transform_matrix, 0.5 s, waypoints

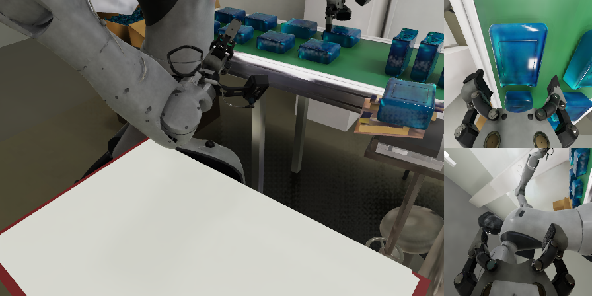R 199 -221 233, 17 92 34, -43 38 -82, 119. L 403 443 54, 19 -6 -98, -33 -94 -1, 120. Camera 437 -924 501, -29 74 -61, 94 33 -5
right matrix: 0.885 -0.435 0.166 0.199 0.014 0.381 0.924 -0.221 -0.465 -0.816 0.344 0.233; gripper: 0.119
left matrix: 0.923 -0.334 0.189 0.403 -0.329 -0.943 -0.060 0.443 0.199 -0.007 -0.980 0.054; gripper: 0.120

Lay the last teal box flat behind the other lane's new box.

right matrix: 0.884 -0.437 0.167 0.199 0.014 0.380 0.925 -0.221 -0.468 -0.815 0.342 0.233; gripper: 0.121
left matrix: 0.919 -0.338 0.203 0.407 -0.330 -0.941 -0.075 0.444 0.216 0.002 -0.976 0.113
